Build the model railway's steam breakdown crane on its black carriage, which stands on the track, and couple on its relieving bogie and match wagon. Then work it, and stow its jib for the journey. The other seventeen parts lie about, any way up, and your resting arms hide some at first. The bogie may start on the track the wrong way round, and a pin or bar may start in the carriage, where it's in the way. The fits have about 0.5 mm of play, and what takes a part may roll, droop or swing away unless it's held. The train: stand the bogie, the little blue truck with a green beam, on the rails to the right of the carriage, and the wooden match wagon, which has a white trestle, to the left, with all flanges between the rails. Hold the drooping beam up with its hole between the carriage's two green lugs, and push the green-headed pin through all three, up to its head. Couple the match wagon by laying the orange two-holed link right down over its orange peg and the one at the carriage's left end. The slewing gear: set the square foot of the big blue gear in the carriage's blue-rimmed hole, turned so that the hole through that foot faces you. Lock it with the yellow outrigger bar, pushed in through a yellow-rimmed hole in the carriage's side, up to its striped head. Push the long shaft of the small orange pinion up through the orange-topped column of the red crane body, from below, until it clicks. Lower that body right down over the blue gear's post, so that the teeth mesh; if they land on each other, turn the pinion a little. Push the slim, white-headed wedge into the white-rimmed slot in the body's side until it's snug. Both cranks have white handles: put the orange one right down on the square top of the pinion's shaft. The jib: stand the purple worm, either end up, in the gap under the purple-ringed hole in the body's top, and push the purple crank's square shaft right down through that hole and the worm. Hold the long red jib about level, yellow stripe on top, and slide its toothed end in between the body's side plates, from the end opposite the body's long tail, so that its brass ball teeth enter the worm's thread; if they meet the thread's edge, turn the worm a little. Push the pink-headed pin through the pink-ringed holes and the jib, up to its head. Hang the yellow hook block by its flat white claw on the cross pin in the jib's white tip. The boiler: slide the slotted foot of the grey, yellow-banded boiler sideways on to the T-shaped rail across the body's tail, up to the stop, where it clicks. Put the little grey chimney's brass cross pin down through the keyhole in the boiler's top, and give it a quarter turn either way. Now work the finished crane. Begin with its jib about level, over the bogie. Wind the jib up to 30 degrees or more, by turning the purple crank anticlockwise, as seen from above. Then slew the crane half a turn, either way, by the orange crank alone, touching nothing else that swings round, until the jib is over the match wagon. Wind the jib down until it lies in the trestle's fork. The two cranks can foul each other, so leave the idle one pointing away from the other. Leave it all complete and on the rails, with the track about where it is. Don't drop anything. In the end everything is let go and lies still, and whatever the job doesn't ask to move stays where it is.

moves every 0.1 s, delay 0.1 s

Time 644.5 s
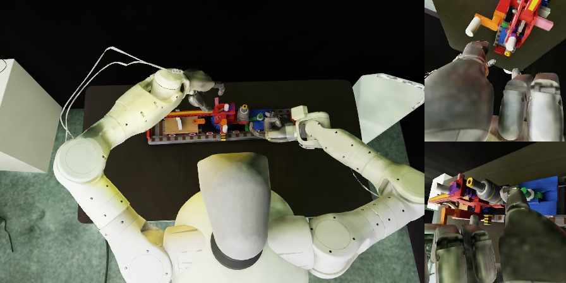C571 R539774364447535577582500557057e629721285 L495751370530594483549501587058e417686297

R503499498 L497498499
R502499498 L498498499
R502499498 L498497499
R503499497 L498497499
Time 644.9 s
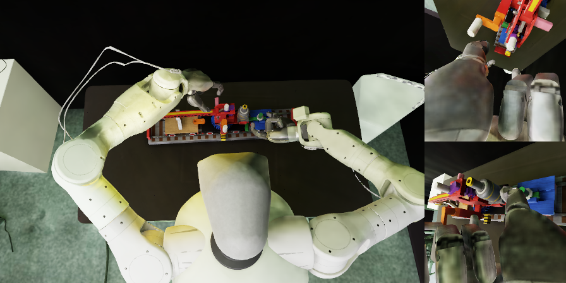C571 R540773363447535577582500557057e630721283 L494750370530594483549501587058e416685296

R503498497 L497498499
R503498498 L497498499
R502499498 L498498499
R502499498 L498498499
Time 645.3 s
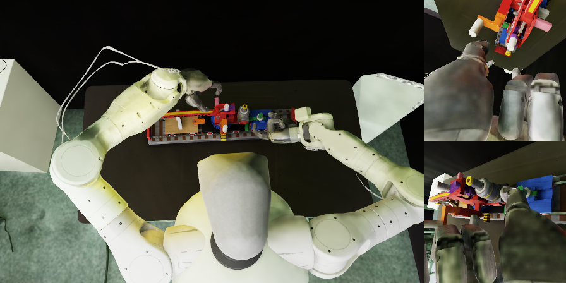C571 R541773362447535577582500557057e630720282 L493749369530594483549500587058e415685295

R503499498 L497497499
R502499498 L498498499
hold
hold
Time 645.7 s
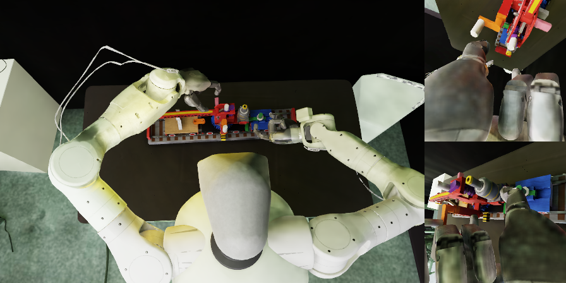C571 R542773361447535577582500557057e631720282 L492748369530594483549501587058e415684295

hold
hold
hold
hold
